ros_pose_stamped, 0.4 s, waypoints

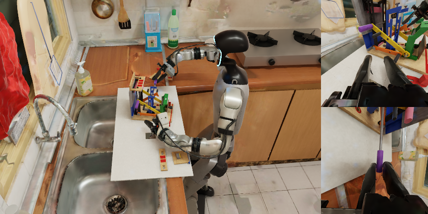R 367 -194 76, 61 46 -64, 71 3 70, 14. L 339 116 56, 66 -74 -13, -75 -65 -15, 27. Camera 143 1033 919, 12 -76 -64, -99 -16 0
right_pose: {position: {x: 0.3671, y: -0.1944, z: 0.0764}, orientation: {x: 0.562, y: 0.711, z: 0.410, w: 0.107}}
right_gripper: {position: 0.0135}
left_pose: {position: {x: 0.3394, y: 0.1159, z: 0.0556}, orientation: {x: 0.662, y: -0.357, z: 0.621, w: 0.221}}
left_gripper: {position: 0.0268}

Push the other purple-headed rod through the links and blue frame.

right_pose: {position: {x: 0.3667, y: -0.1893, z: 0.0758}, orientation: {x: 0.559, y: 0.713, z: 0.410, w: 0.108}}
right_gripper: {position: 0.0000}
left_pose: {position: {x: 0.3393, y: 0.1158, z: 0.0558}, orientation: {x: 0.662, y: -0.356, z: 0.621, w: 0.221}}
left_gripper: {position: 0.0272}
